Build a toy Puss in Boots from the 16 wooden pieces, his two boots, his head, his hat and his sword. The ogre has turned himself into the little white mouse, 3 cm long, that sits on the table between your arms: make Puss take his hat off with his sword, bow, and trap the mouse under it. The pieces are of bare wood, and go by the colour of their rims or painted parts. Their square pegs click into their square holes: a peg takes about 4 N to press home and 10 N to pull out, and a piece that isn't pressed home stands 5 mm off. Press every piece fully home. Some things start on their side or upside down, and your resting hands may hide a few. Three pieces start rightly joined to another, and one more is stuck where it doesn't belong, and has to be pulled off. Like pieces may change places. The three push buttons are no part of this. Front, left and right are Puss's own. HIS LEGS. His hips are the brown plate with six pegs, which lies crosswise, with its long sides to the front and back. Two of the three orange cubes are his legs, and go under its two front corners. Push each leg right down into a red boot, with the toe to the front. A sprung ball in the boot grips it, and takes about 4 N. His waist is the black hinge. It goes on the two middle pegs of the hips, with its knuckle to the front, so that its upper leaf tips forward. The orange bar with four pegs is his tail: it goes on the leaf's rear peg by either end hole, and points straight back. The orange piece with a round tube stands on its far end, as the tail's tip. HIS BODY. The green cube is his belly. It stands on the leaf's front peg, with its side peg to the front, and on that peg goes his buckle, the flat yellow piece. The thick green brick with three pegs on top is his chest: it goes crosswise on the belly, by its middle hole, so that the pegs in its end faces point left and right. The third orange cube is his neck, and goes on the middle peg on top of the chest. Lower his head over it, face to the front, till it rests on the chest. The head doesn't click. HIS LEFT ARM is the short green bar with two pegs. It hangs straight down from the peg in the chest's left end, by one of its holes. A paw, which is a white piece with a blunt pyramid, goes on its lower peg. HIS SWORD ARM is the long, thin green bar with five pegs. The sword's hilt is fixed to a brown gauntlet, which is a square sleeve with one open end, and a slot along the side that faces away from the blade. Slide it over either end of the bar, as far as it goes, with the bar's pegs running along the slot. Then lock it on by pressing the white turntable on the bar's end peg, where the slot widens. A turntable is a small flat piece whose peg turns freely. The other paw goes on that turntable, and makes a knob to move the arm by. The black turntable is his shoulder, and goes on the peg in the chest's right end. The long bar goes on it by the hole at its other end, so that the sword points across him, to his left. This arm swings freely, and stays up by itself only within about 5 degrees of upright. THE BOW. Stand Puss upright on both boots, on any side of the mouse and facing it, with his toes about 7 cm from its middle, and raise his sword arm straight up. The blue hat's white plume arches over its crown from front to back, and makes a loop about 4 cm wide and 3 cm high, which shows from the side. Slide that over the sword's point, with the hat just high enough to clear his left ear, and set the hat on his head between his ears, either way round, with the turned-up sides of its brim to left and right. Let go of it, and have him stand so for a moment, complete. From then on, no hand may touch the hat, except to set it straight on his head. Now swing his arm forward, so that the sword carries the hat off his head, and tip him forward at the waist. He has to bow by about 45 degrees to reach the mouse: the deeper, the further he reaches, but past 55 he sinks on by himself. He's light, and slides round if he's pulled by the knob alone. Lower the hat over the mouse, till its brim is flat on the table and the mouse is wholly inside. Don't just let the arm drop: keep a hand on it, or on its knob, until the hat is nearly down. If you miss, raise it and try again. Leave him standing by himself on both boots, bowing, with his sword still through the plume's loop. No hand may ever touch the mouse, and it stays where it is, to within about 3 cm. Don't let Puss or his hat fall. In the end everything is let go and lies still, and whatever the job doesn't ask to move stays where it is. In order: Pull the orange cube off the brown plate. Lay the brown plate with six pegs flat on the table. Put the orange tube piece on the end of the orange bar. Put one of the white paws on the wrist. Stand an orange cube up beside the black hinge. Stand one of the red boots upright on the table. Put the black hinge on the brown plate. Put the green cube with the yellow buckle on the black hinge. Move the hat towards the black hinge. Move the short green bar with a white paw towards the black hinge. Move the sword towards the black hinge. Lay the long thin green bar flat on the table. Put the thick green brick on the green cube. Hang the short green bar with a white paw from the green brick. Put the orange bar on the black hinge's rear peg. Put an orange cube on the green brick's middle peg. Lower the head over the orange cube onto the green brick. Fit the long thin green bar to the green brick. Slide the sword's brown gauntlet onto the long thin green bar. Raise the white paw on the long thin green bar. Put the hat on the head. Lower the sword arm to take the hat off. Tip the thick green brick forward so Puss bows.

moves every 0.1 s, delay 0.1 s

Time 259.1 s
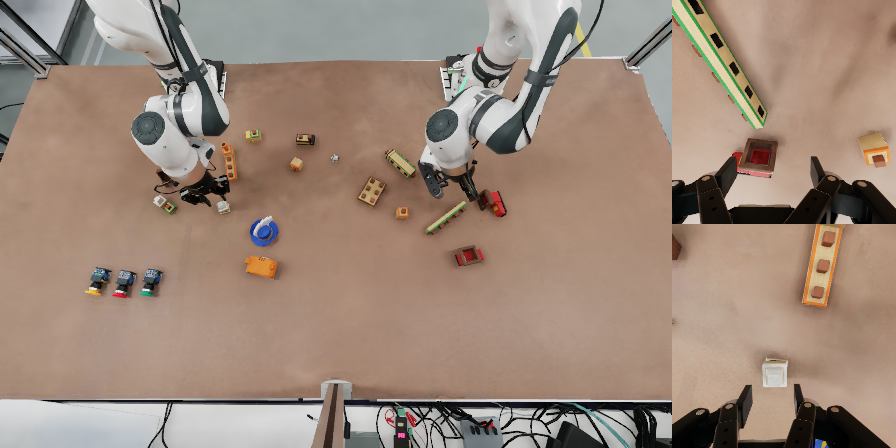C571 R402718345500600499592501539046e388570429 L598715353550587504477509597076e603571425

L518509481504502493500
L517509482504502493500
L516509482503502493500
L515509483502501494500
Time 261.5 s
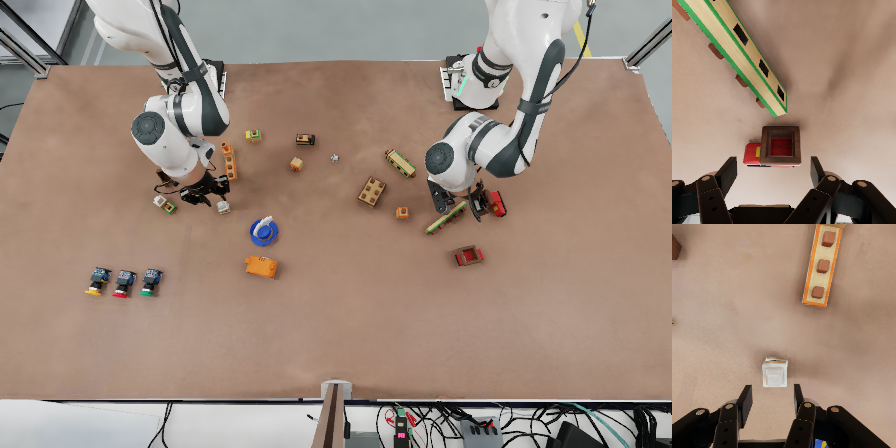C571 R402718345500600499592501539046e388570429 L608719347561579509483502599076e597577417

L500499502
L500499502
L509511504500497503500
L518523506501495506500
L522530508501494507500
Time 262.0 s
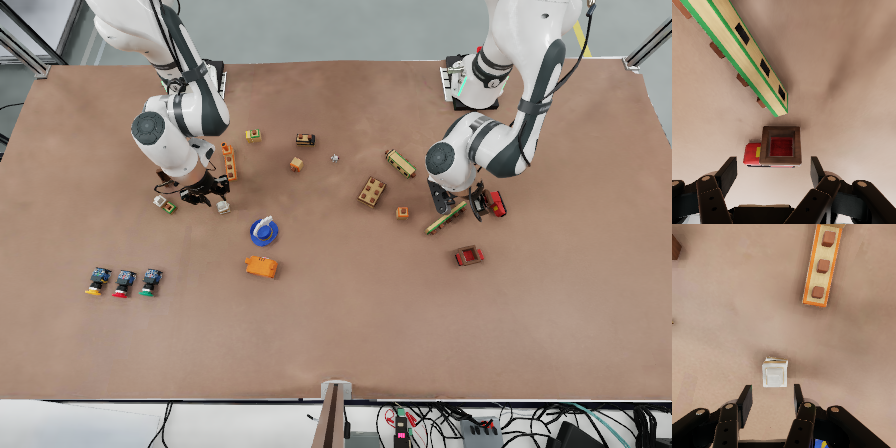C571 R402718345500600499592501539046e388570429 L609720347559580509482502598076e597577416

L523533508502495506500
L519533508502496504500
L513528506502498502500
L508523504
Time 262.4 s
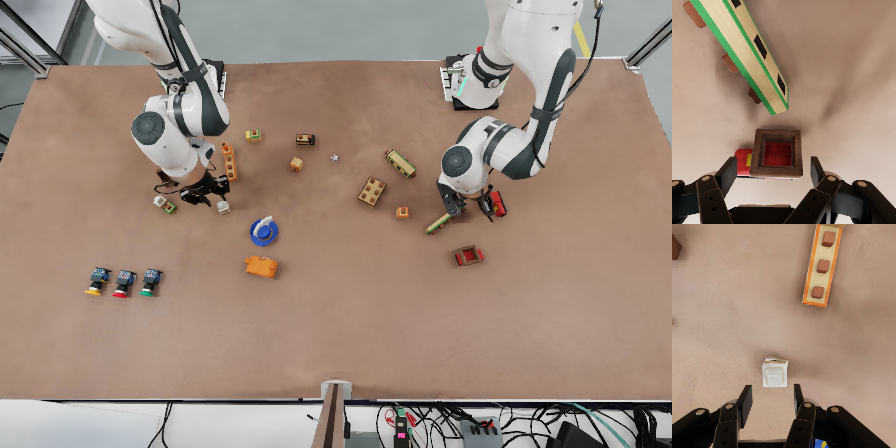C571 R402718345500600499592501539046e388570429 L616727349556582511478502598076e598578414

L504518502
L503514500
L503511500
L503510499
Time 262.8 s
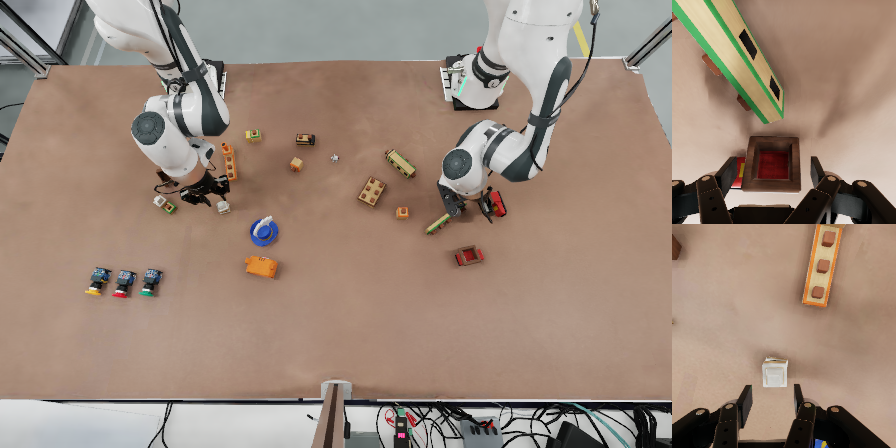C571 R402718345500600499592501539046e388570429 L617730350556582511479501598076e597580413

L503509499
L503509499
L503508500501499501460
L502508500501499501460
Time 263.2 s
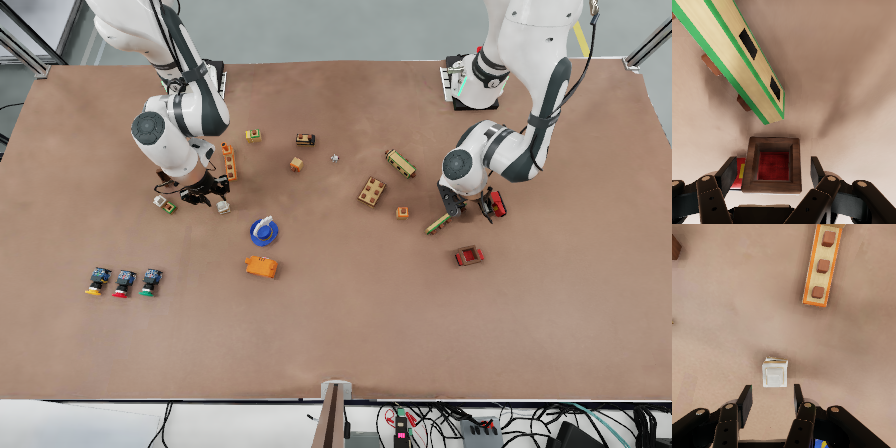C571 R402718345500600499592501539046e388570429 L617730350556582511479501598075e597580412

L502508500501499501460
L500506500501499501460
L500506500501499501460
L500506500501499501460
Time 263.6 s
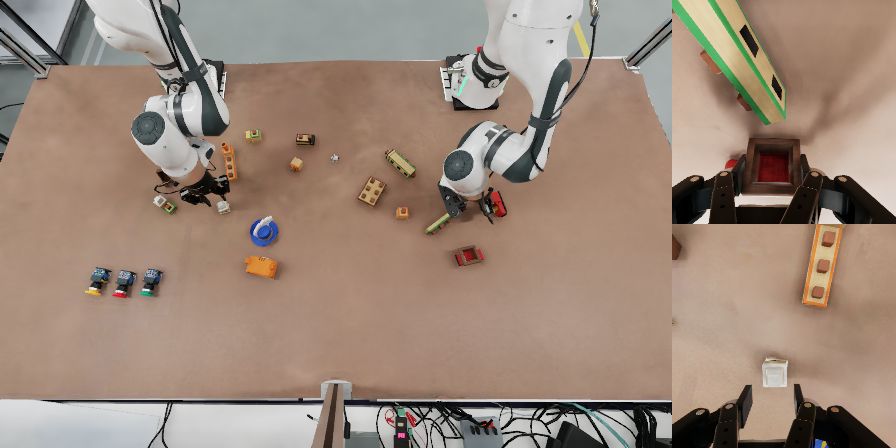C571 R402718345500600499592501539046e388570429 L617730350556582511478501598055e597580412

L500506500501499501460
L500506500
L500506500
L500506500
L500506500
L500500500
L500494500
L500470500
L500446500
L498447501
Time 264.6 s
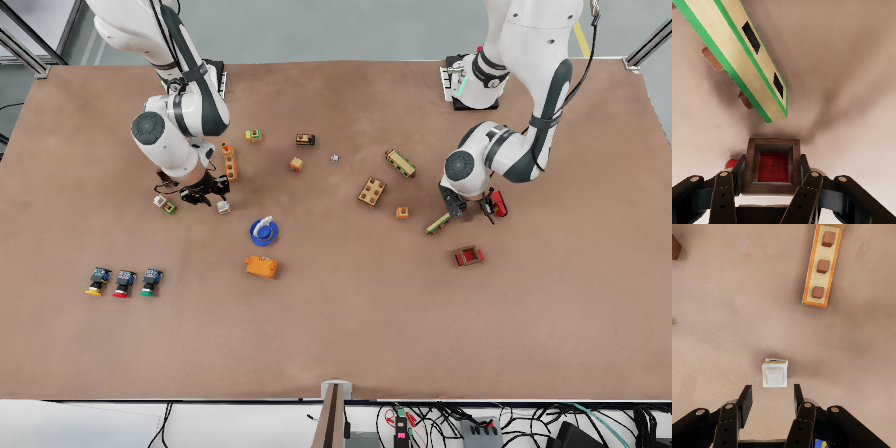C571 R402718345500600499592501539046e388570429 L618728349556582512477501597055e598579413

L497454501
L497468503
L500481506
L501489508
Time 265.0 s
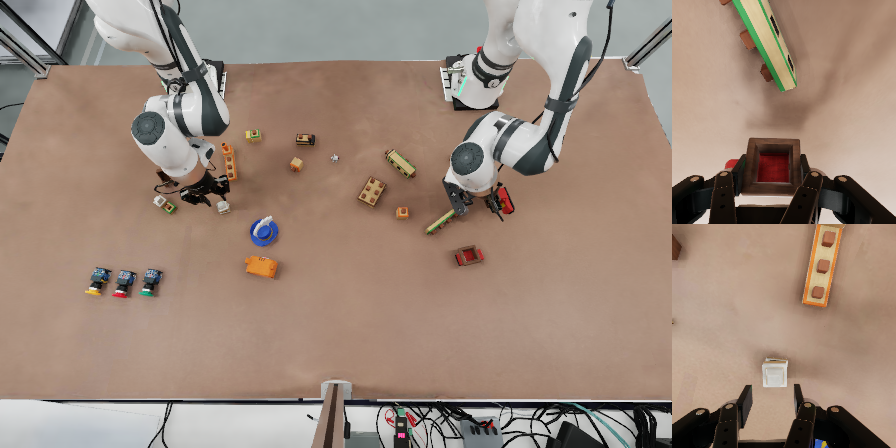C571 R402718345500600499592501539046e388570429 L617719348555583512476502597055e602575417

L502491508
L501490506
L499490503
L498492502
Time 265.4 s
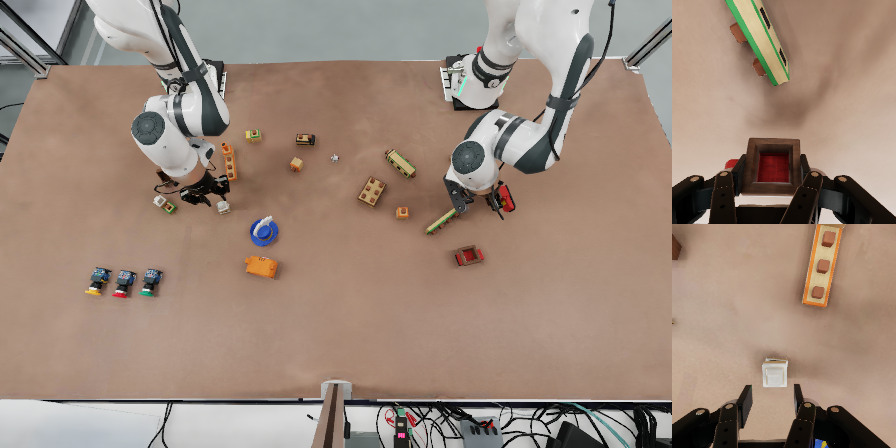C571 R402718345500600499592501539046e388570429 L618718349555582513477500597055e603574418

L498495501
hold
hold
L500502499
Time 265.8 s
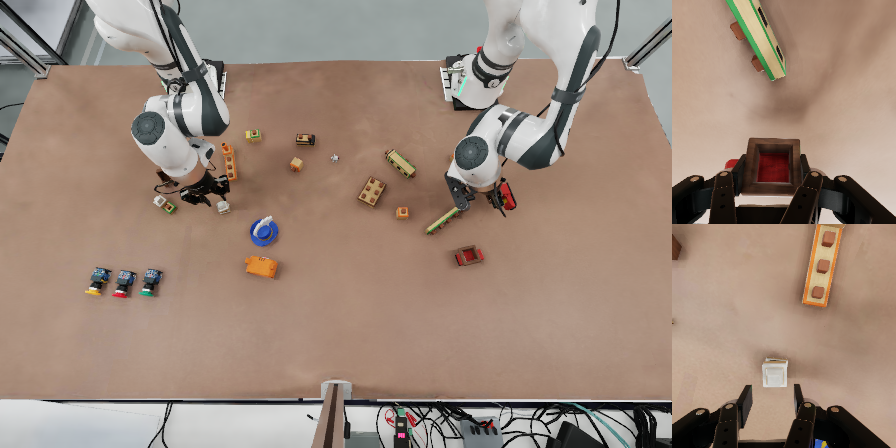C571 R402718345500600499592501539046e388570429 L617716350554583513477500597055e605573420

L500502498
L500502498
L501502498
L501502498
L501502498
L501502498
L501502498
L495485493493497504490
L489468487487494509490
L479459479482491514490
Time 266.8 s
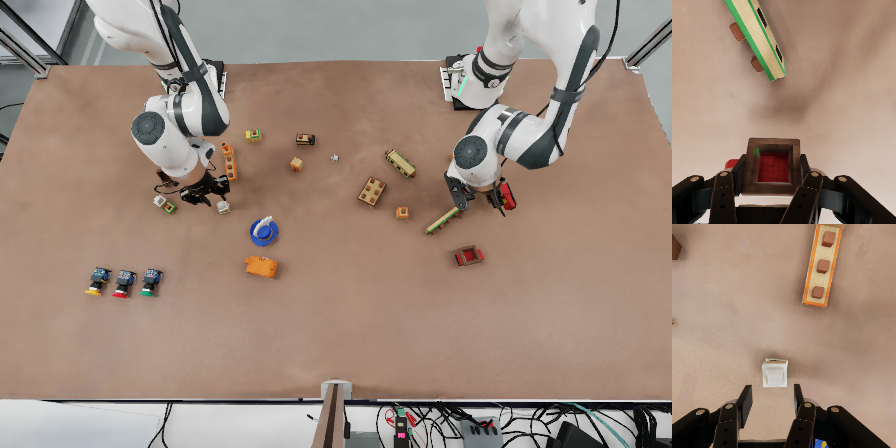C571 R402718345500600499592501539046e388570429 L617715348553584511476503597055e606572421

L471454476479490517490
L466460476479489519490
L464468478479489520490
L473480486485491515490
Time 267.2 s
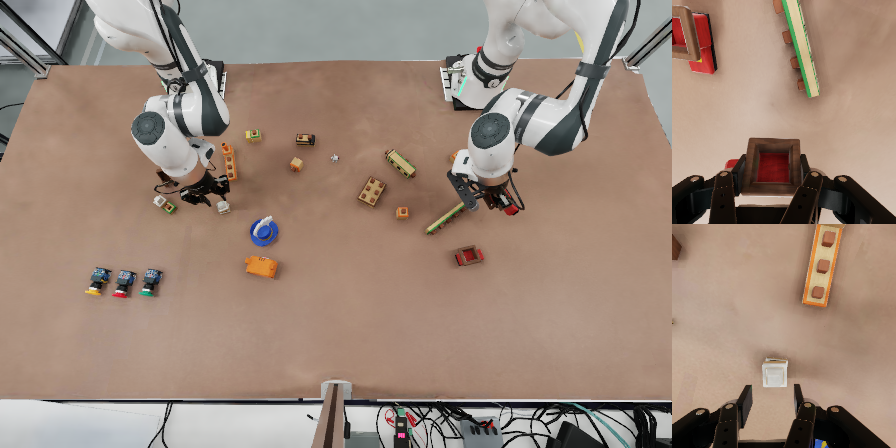C571 R402718345500600499592501539046e388570429 L608704338540592496466518592055e612568427

L472487485487491515490
L469489480486490517490
L472492483488491515490
L470492480488490517490
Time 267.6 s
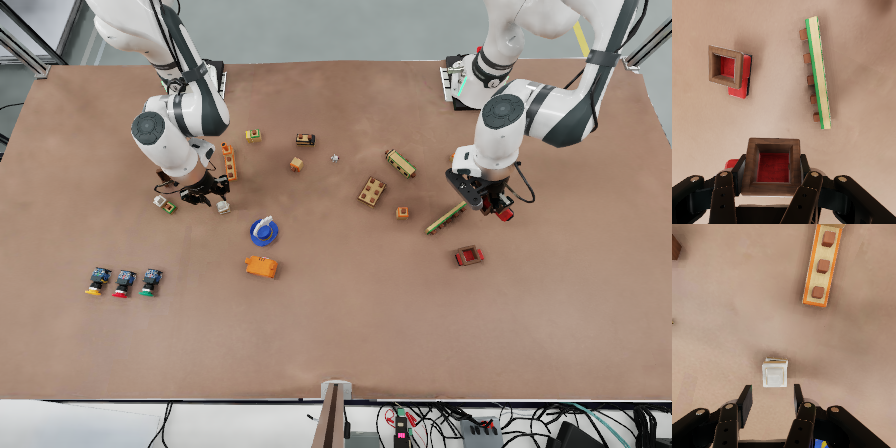C571 R402718345500600499592501539046e388570429 L600701332529595485458526587055e615567430

L467492478488488518490
L472493481490490516490
L471495477490489517490
L468498473489489519490
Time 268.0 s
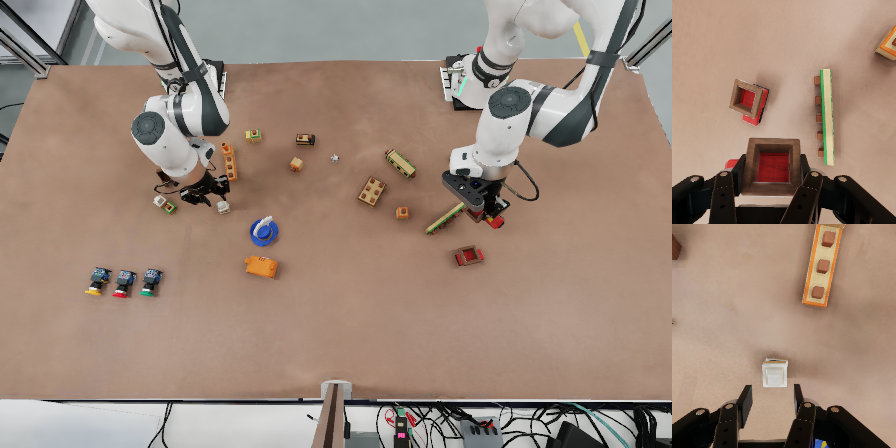C571 R402718345500600499592501539046e388570429 L592699326517596476448529580055e615567430

L473500476491490516490
L472504473490489517490
L469506470489488518490
L474506473491490516490
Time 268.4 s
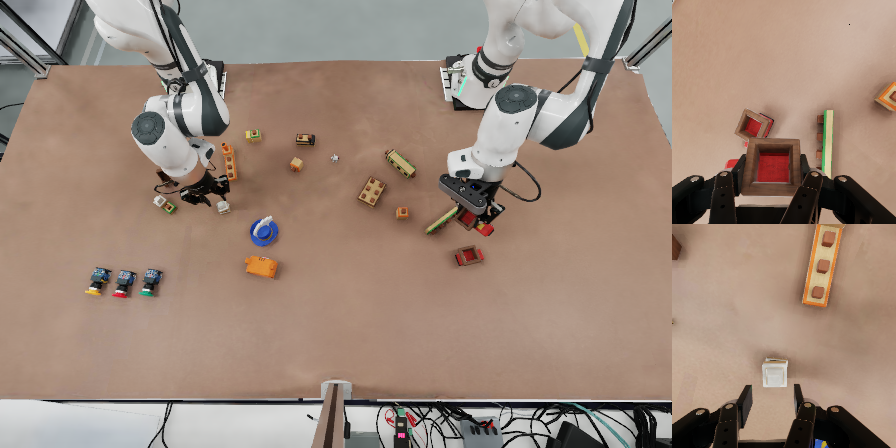C571 R402718345500600499592501539046e388570429 L583698319504594467438528573055e612568427

L472509471491490517490
L470510468490489519490
L476507470492490516490
L476511467491491516490
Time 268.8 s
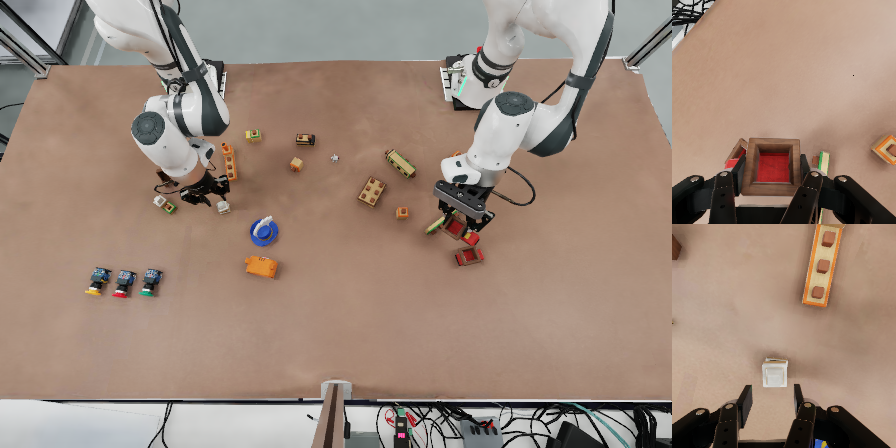C571 R402718345500600499592501539046e388570429 L574701313492591459427523565055e609571422

L474513463490491518490
L479510466491492516490
L479517466492492517490
L479521464491491519490
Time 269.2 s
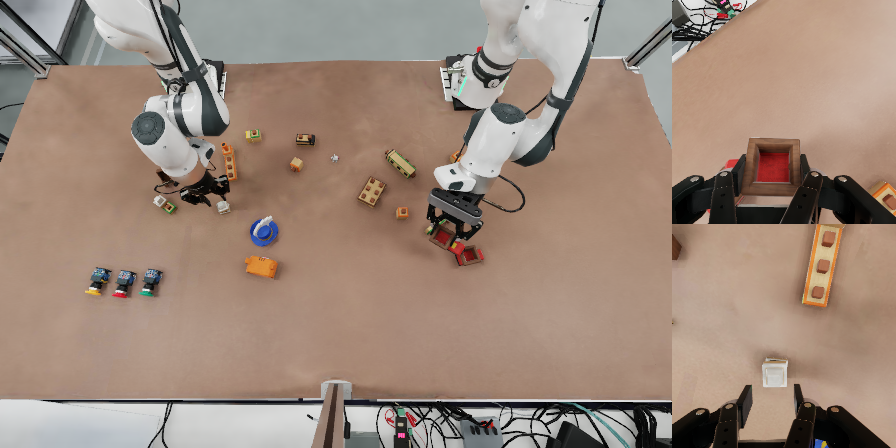C571 R402718345500600499592501539046e388570429 L567706307481585451421517559055e607576413

L482516467492491517490
L486523471493490517490
L489525475494491516490
L490524477495491516490
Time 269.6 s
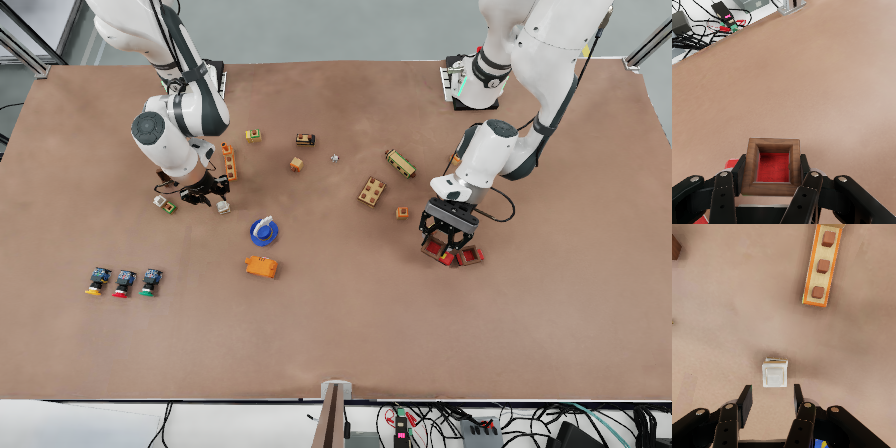C571 R402718345500600499592501539046e388570429 L562713302472578444416509554055e608584402

L492522479495492514490
L494515481496494512490
L496510483497495509490
L497506485497496507490
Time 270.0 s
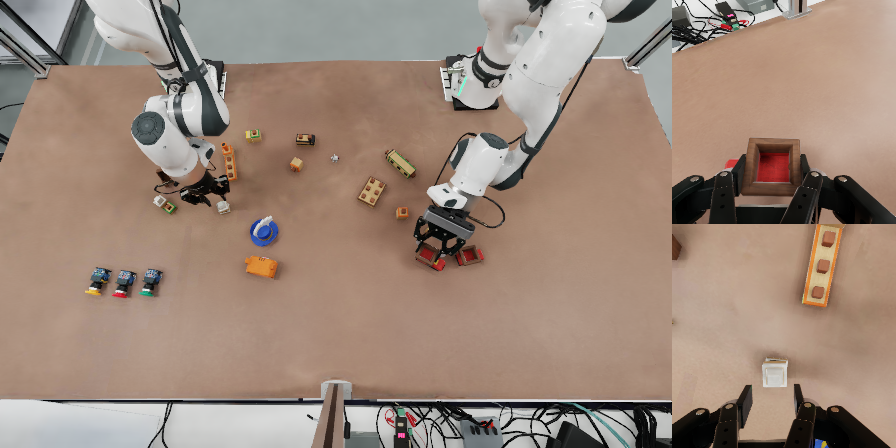C571 R402718345500600499592501539046e388570429 L560721300468574441414503551055e609592394

L499503486498496505490
L499500488498497505490
L500499489498497505490
L500500490498497505490
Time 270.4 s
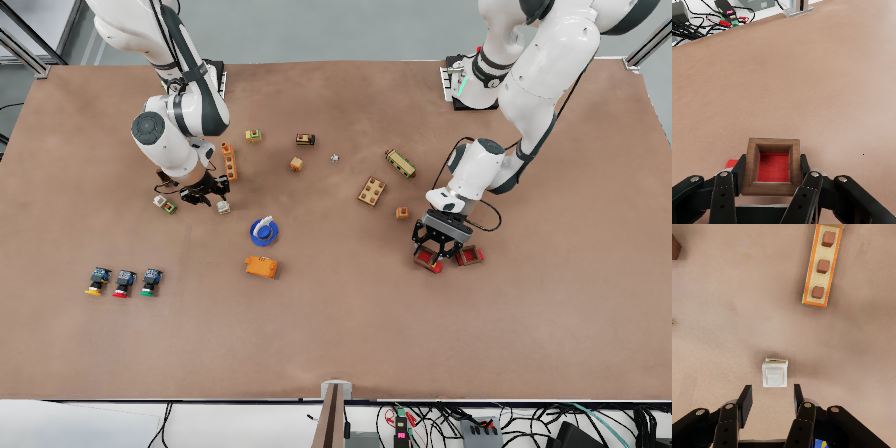C571 R402718345500600499592501539046e388570429 L559724299467574441414502550055e609595391

L501500490498497504490
L501500490498497504490
L501501490498497504490
L501502490499497504490
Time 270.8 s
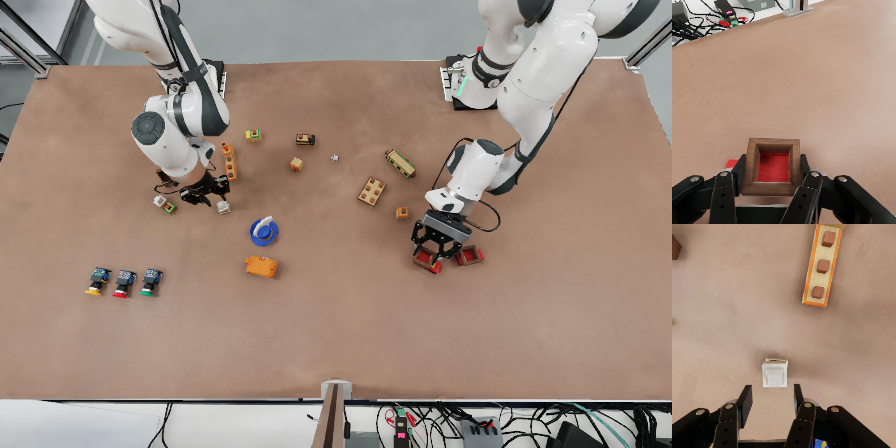C571 R402718345500600499592501539046e388570429 L559724299467573440414502550055e609596391

L501502490499497504490
L501502491499497504490
L501502491499497504490
L502502491499497504490
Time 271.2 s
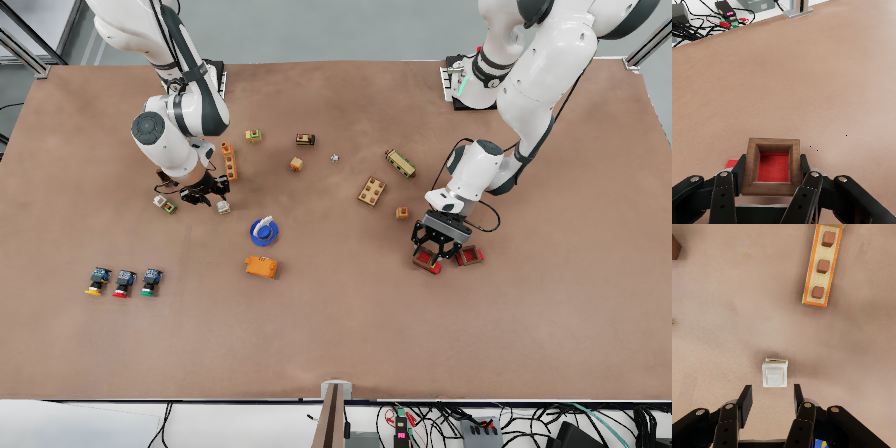C571 R402718345500600499592501539046e388570429 L559724299467573440414502550055e609597390

L502502491499497504490
L502502492500497503490
L502502494
L501502497
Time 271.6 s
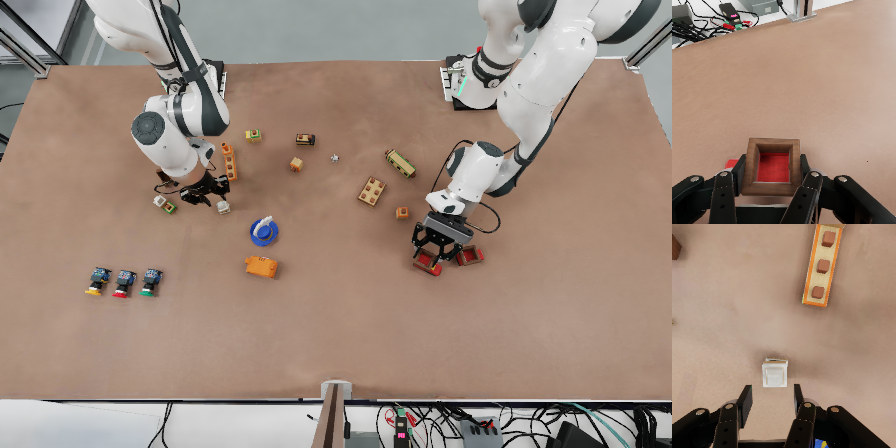C571 R402718345500600499592501539046e388570429 L559724297466571439412500548055e609598389

hold
L501502501
L501502502
L501502502
L501502502
L501502502
L501502502
L501502502
L501502502
L501502502
L501502502500500499514
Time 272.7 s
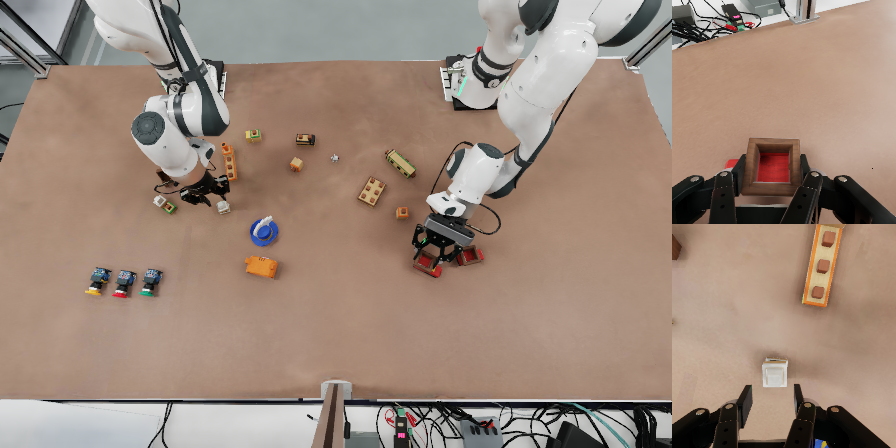C571 R402718345500600499592501539046e388570429 L559724296466571438412499548055e610599389

L501502502500500499514
L501501502500500499514
L501500501500500500508
L500495499
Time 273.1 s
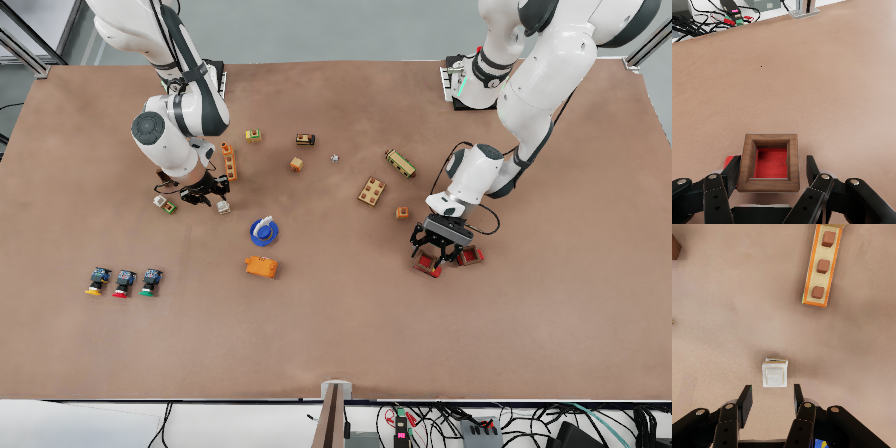C571 R402718345500600499592501539046e388570429 L560727298467573440412499548069e610599388

L500491497
L500490496
L500491497
L500492498
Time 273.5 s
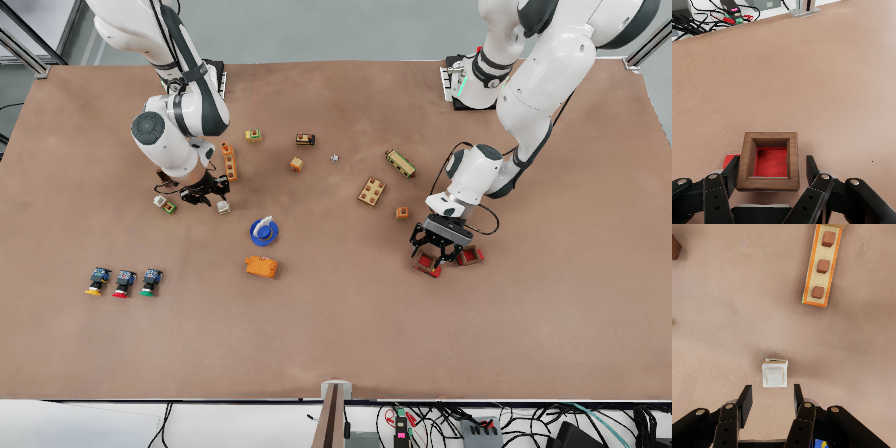C571 R402718345500600499592501539046e388570429 L559726297466572439412499548069e610599388

L500494500
L501495501
L503493505
L505490510
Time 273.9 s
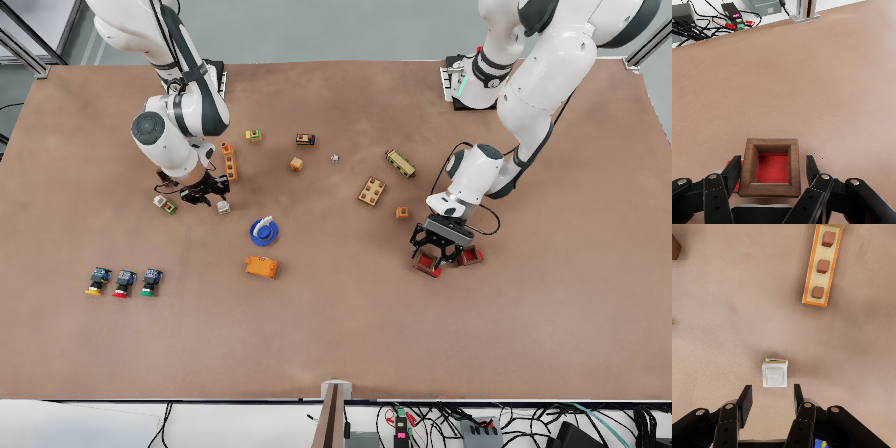C571 R402718345500600499592501539046e388570429 L559725296466571438412499548069e610598389

L511479522
L518468534
L513467542507495503485
L506470547512490507485
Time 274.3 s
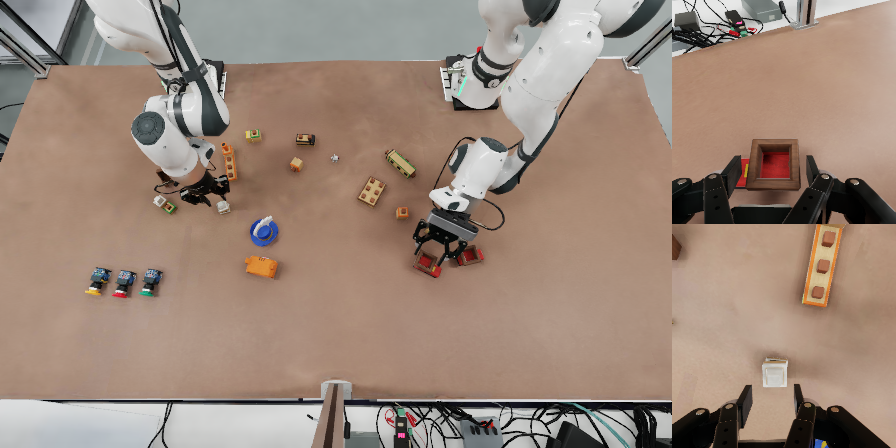C571 R402718345500600499592501539046e388570429 L562718300467571437412499547068e611593393

L492478550516486510486
L483485551518484511500
L483492542515487508500
L480495541514487508500
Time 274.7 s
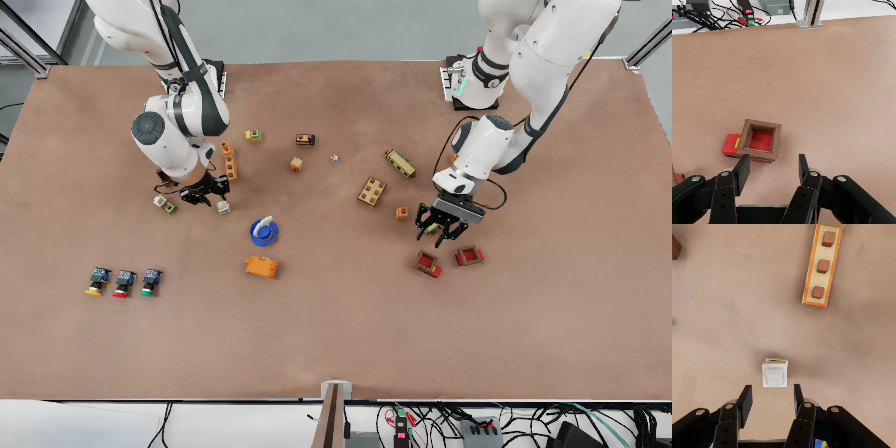C571 R402718345500600499592501539046e388570429 L558712312467575443407484534054e612584402

L478497540514486508500
L478498537513487507500
L474497540513487507500
L472496541513486507500
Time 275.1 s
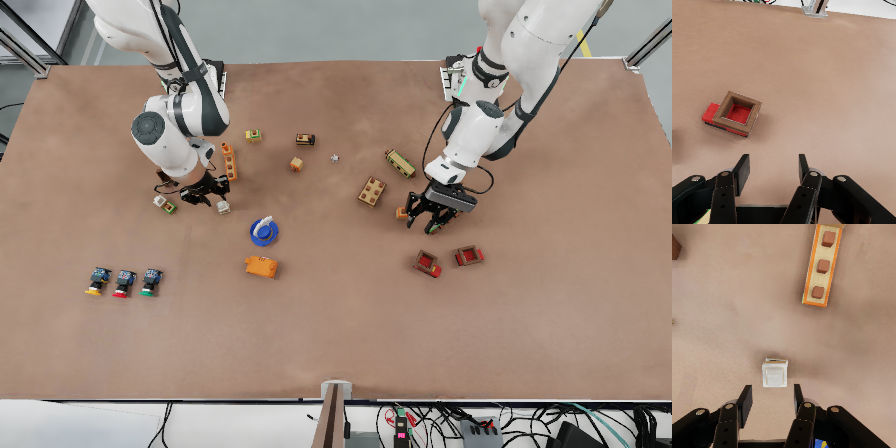C571 R402718345500600499592501539046e388570429 L552711321468579449405474520054e609579408

L473496540513486507500
L470495541513486507500
L470495542513486507500
L471496540512486506500
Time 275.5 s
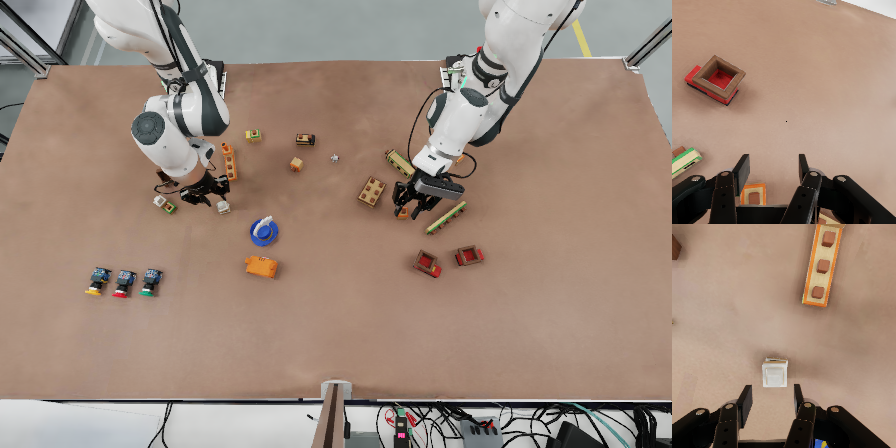C571 R402718345500600499592501539046e388570429 L542711331468583454406466503054e603576414

L471496540512486506500
L470497540513485505500
L469497538512485506500
L465495536512485506500
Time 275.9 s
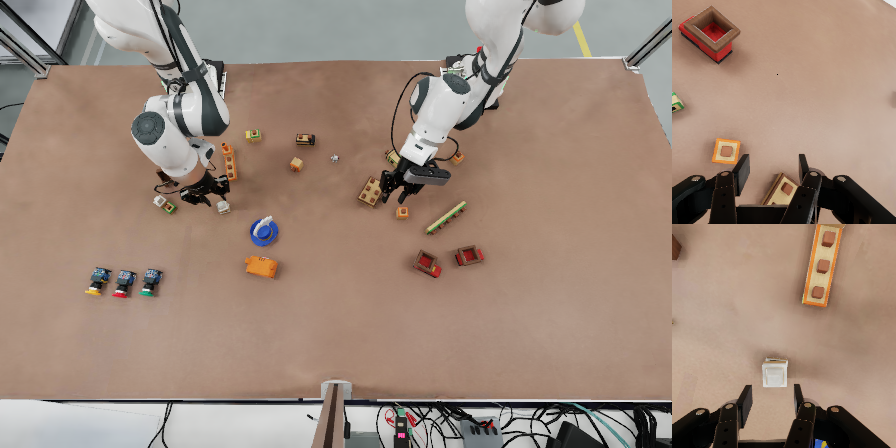C571 R402718345500600499592501539046e388570429 L534711343470587459409462486054e597574423

L462495536512485506500
L463497534512485506500
L462497534512484506500
L462498535512484506500
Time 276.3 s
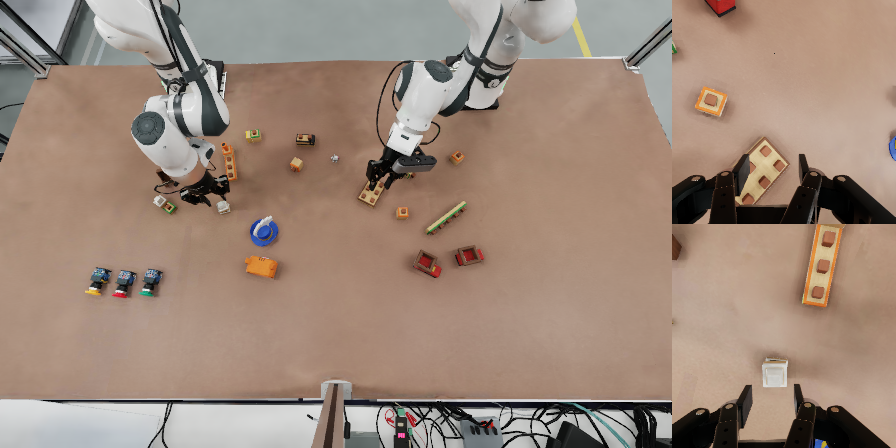C571 R402718345500600499592501539046e388570429 L524709354471589466414460468054e590573435

L464499532511484505500
L464501531511485504500
L464502529510485502500
L465504526509485501500
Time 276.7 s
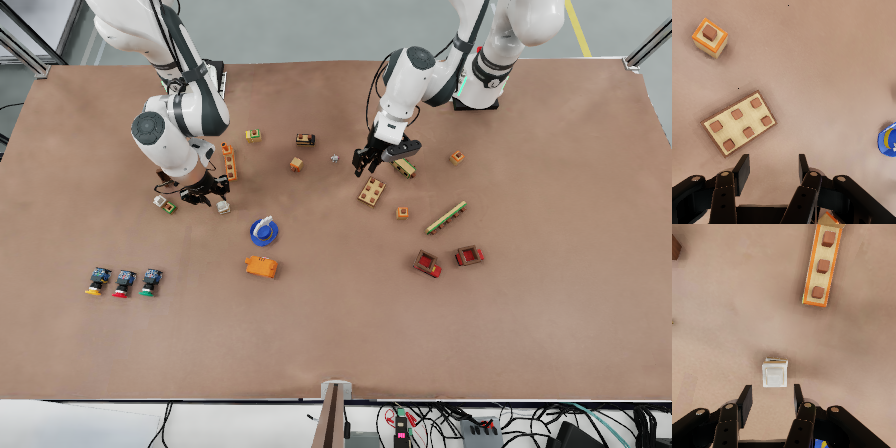C571 R402718345500600499592501539046e388570429 L514708366470592473424460449054e587573443

L464505524508485500500
L463506523508485500500
L464507522508486500500
L463507522507486499500
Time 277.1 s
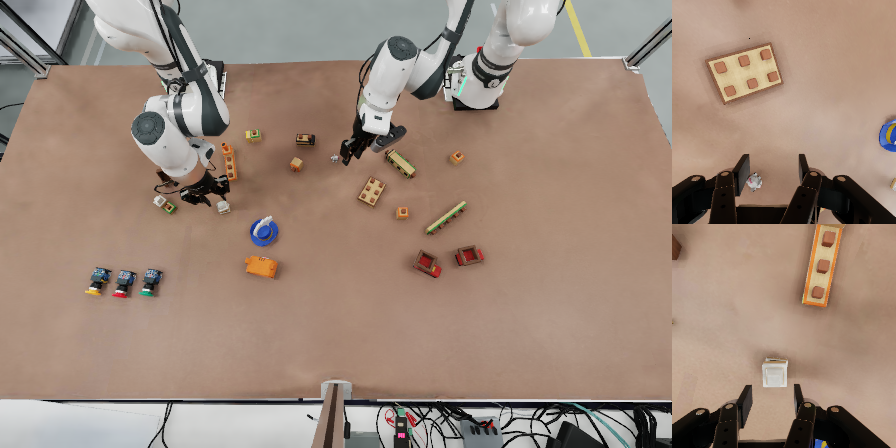C571 R402718345500600499592501539046e388570429 L504708377471593480434465433054e584573450

L463507522508485499500
L464506521507485499500
L463506521507485498500
L462507522507484498500
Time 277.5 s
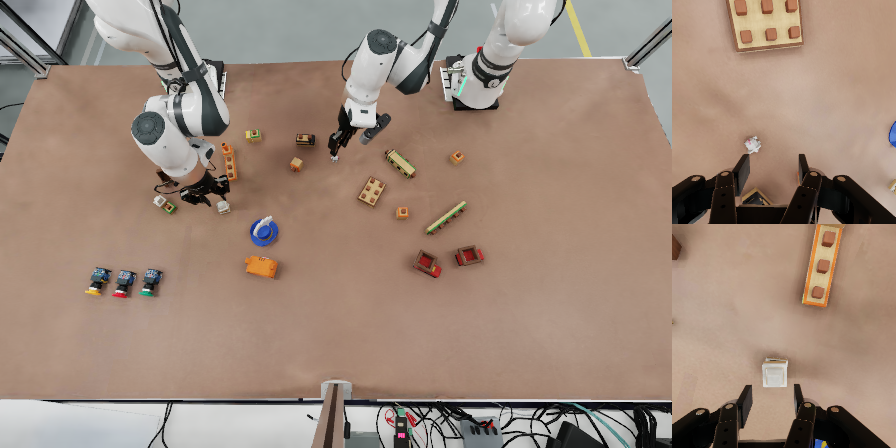C571 R402718345500600499592501539046e388570429 L494709387472595486446473420054e580576454

L465507519506485498500
L464508520507484498500
L463509521507483498500
L466509518507485498500
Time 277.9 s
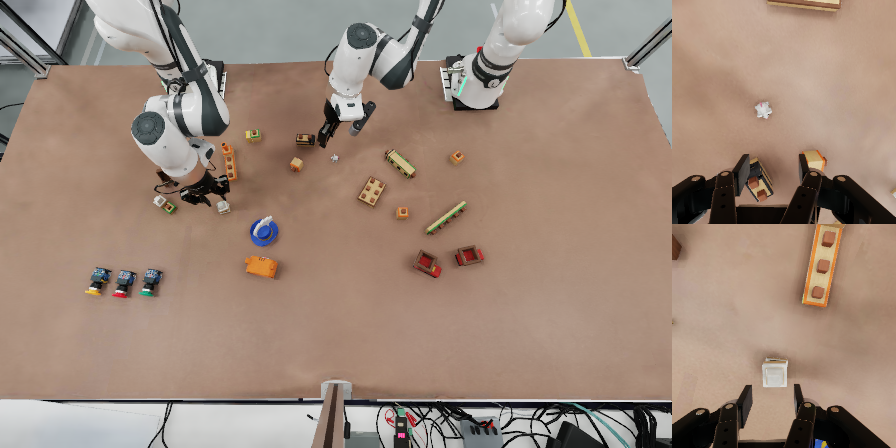C571 R402718345500600499592501539046e388570429 L485710396474596492460482410054e576578458

L468510516506486498500
L471510514506486498500
L473511512505487498500
L476510511504489499500
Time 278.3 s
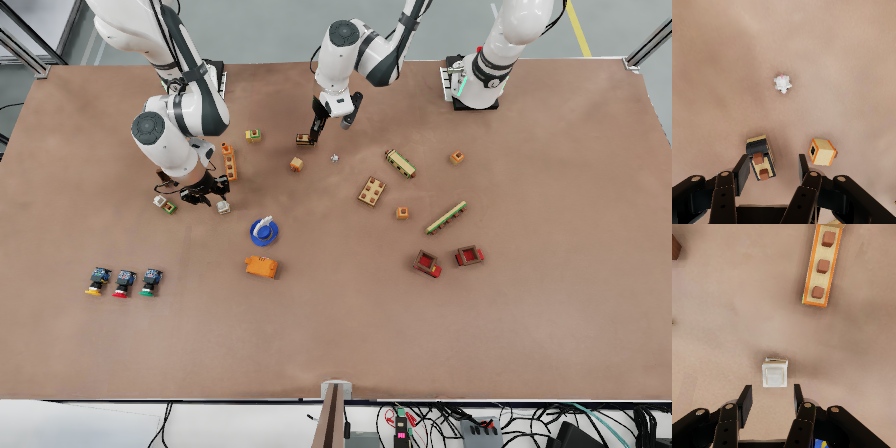C571 R402718345500600499592501539046e388570429 L478711402476597497473490404054e573581460

L480510507503492499500
L483510506503492499500
L485511505503492499500
L485511505504492499500
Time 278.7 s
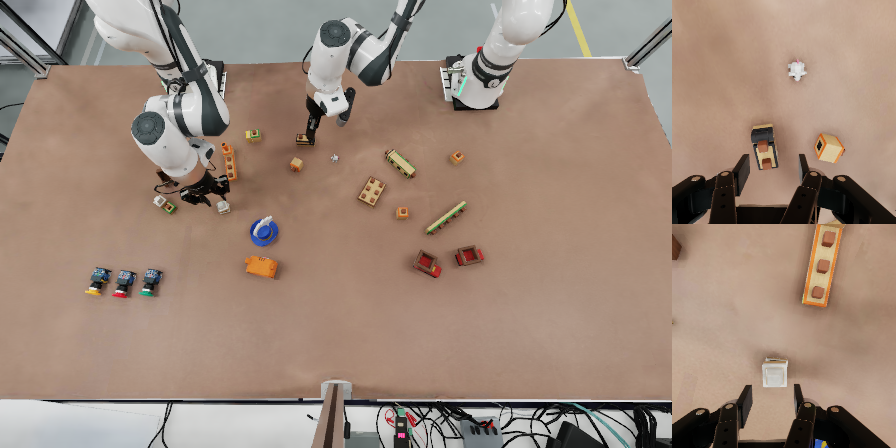C571 R402718345500600499592501539046e388570429 L475711404476597499481494402054e570583461

L485512505504492498500
L485512504504492498500
L485512503504492498500
L487512501502494499500
